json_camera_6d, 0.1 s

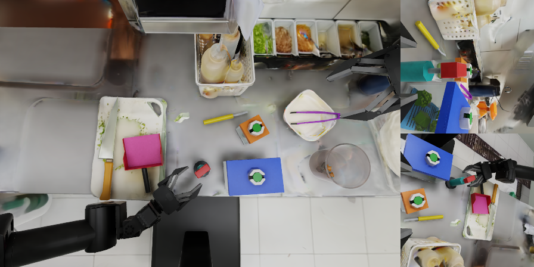R 264 -70 377, -70 26 67, -24 -96 13, 69. L -24 134 602, 77 -59 24, 62 78 -10, 58. Camera 707, 1 -14 -99
{"right": {"position": [0.264, -0.070, 0.377], "rotation": [-0.677, 0.066, -0.733, -0.235, -0.963, 0.131], "gripper": 0.069}, "left": {"position": [-0.024, 0.134, 0.602], "rotation": [0.127, -0.226, -0.966, 0.623, 0.776, -0.100], "gripper": 0.058}}

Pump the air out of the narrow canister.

{"right": {"position": [0.264, -0.070, 0.377], "rotation": [-0.677, 0.066, -0.733, -0.236, -0.963, 0.131], "gripper": 0.070}, "left": {"position": [-0.029, 0.135, 0.587], "rotation": [0.131, -0.215, -0.968, 0.617, 0.782, -0.090], "gripper": 0.063}}
